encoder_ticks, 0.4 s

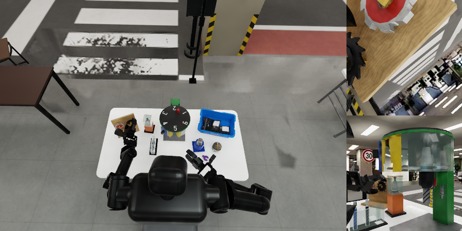R joints 7 -66 52 -122 -123 -12 31, 331 -107 222, 70 72 0, 0 0 -100, 92. L joints -13 22 -19 -71 74 -15 12, 624 344 127, 96 16 -24, 29 -64 71, 93. Camera -106 -16 1473, 51 0 -86, 2 -100 1
2127,1303,2639,656,643,1909,2401,92,1896,2293,1834,1237,2888,1874,2181,93

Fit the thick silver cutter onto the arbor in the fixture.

2127,1303,2639,656,643,1909,2401,92,1993,2327,1840,1103,2885,1856,2232,92
